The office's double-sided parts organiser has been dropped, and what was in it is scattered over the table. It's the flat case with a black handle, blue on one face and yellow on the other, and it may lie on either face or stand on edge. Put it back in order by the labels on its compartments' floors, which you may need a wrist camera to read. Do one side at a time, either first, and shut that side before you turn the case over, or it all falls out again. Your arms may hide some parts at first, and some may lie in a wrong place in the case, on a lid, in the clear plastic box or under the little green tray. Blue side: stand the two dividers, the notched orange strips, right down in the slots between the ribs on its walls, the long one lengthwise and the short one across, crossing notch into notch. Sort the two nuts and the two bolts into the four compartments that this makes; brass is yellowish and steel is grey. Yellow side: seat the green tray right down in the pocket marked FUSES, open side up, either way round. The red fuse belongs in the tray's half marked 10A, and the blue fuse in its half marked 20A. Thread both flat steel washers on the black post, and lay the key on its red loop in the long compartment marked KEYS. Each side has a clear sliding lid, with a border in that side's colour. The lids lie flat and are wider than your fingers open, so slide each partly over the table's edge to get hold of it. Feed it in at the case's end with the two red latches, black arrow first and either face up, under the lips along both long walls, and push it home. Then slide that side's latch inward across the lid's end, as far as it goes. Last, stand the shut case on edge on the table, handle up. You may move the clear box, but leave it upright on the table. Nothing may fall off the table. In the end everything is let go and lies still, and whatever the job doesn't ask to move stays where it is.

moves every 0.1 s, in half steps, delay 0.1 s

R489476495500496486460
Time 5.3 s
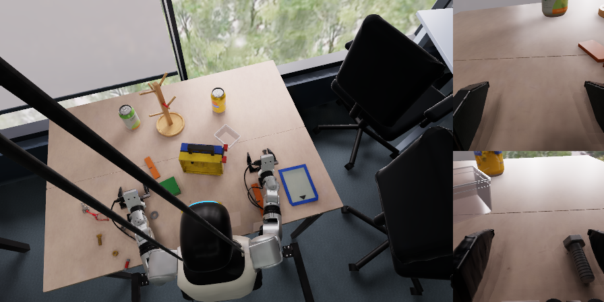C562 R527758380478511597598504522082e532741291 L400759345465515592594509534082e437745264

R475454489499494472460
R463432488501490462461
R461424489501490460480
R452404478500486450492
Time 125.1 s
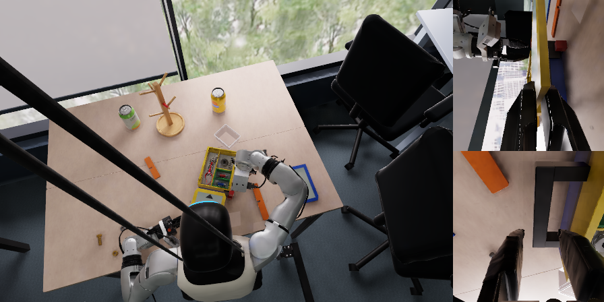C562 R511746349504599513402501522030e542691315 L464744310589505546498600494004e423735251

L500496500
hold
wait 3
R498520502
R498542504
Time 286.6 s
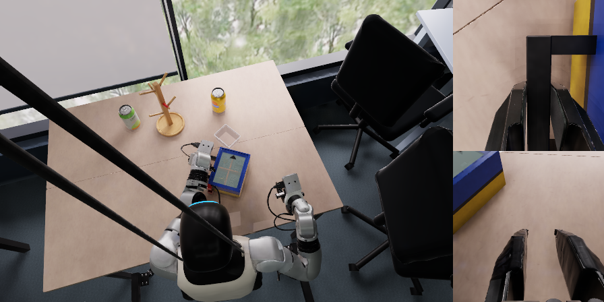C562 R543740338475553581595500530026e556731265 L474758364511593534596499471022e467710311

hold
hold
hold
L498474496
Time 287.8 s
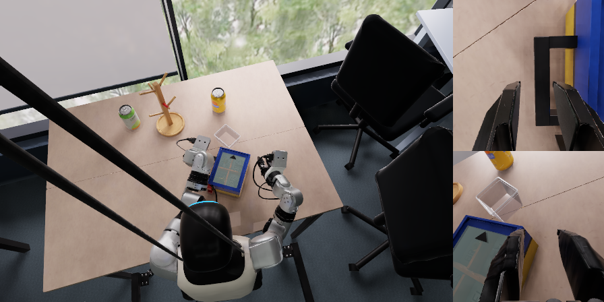C562 R525736363473544586591539509029e533738295 L470746363509591541595504468027e466714309

R353496551468502502500 L440440517578536539500e466604446
R345496536467502490500 L430444496582536536500
R348498528464504480500e403438533 L422450479585538534500
R353514503460512463500e404440513 L426464445580538522500
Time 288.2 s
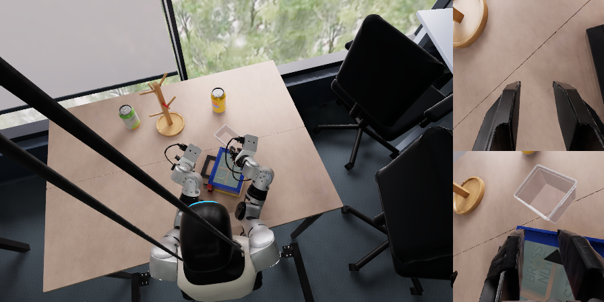C562 R499735372472559576589546498029e511730308 L456742363502569572584538461027e457733297

R355526483458518451500 L429474421575538511500
R394536463466518450500 L425484400557524493500
R450538462476520451500 L424486394542514483500
R476536461481520455500 L414490393520496468500
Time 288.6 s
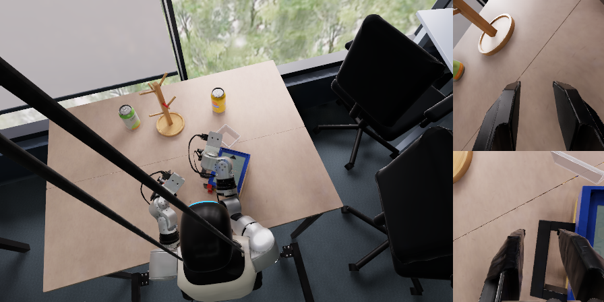C562 R477742368493581558596522481029e496720308 L442744348514541590575554463027e447746272

R472526460483518460500 L400498391505484460500
R481508476493510471500 L389494402484470448500
R491494493502504484500 L380494411469462442500
R497482506509500493500e485488492 L375486431457454438500
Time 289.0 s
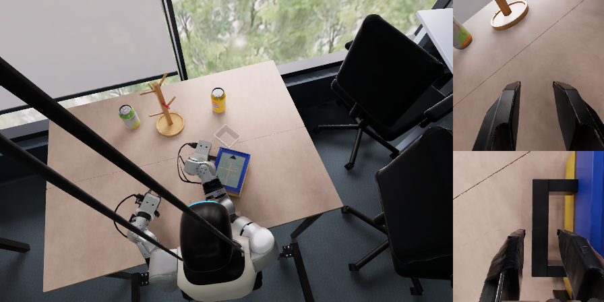C562 R474749361514588546595501470029e492718306 L426743332516537591590534471027e443746259

R493480507509496495500e483488492 L376484443453450436500
R495478507511496495500 L418492462467462454500
R499476510511496495500 L457508475481476474500e459476491
R497480508508498497500 L486512484493490489500e490494483
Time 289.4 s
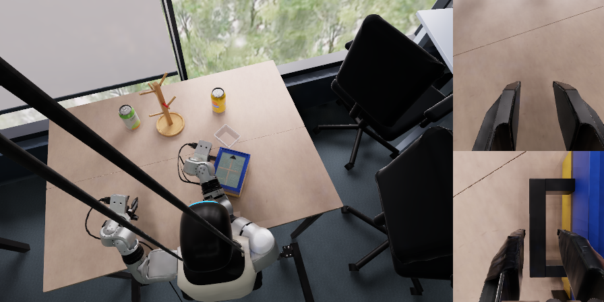C562 R474749361515587546595500469029e490717306 L410739325510552585599502487027e427740264

R494488503504496497500 L489506489496496498500
R494492501 L489504489
L485504488496494502500
L489502491
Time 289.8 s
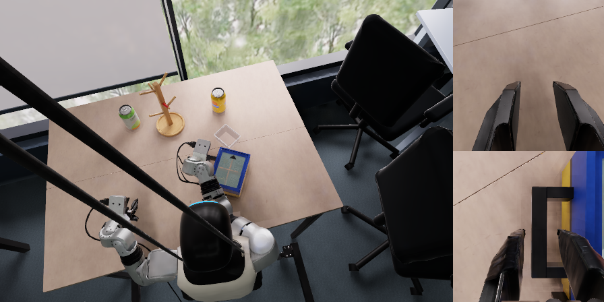C562 R473747362516586549596499471029e490716306 L410740324510553584599498489027e426740263

L493502495
L496502498
hold
hold
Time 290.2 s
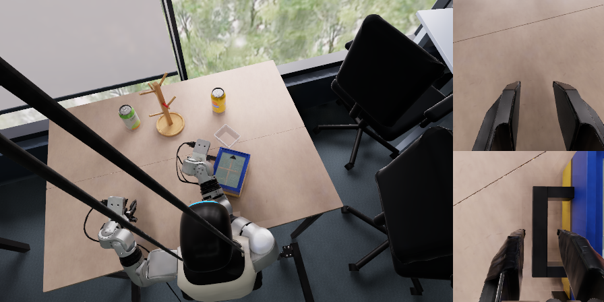C562 R473747362516586549596499471029e490716306 L409740323509554584600498491027e426740262

hold
R503518508
R506536519
R508542517
R505542511
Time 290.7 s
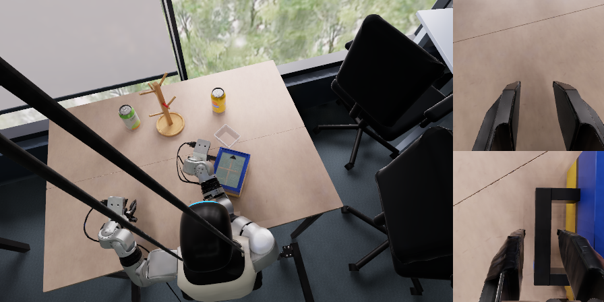C562 R474750363515586549596499472029e491716306 L409740323508554584600499491027e426740262

R503540504
R504538502
R506526503
R506512503
